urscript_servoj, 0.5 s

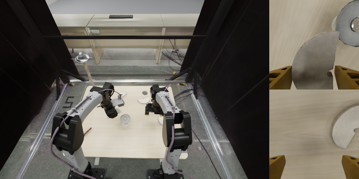R joints 6 109 85 -67 1 11, 352 -184 92, 0 0 -100, -9 -100 0, 77. L joints -14 106 86 -64 9 47, 356 105 115, 8 -17 -98, -88 -48 2, 55. Camera -43 -57 830, 64 2 -76, 2 -100 -1
servoj([0.1040, 1.9060, 1.4884, -1.1637, 0.0092, 0.1917]) # right
rq_move(46) # right
servoj([-0.2490, 1.8551, 1.5079, -1.1102, 0.1546, 0.8147]) # left
rq_move(105) # left

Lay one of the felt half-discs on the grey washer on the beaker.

servoj([-0.0508, 1.9558, 1.4595, -1.0983, 0.0049, 0.2951]) # right
rq_move(49) # right
servoj([-0.3387, 1.9180, 1.6083, -1.1476, 0.1659, 0.8934]) # left
rq_move(217) # left
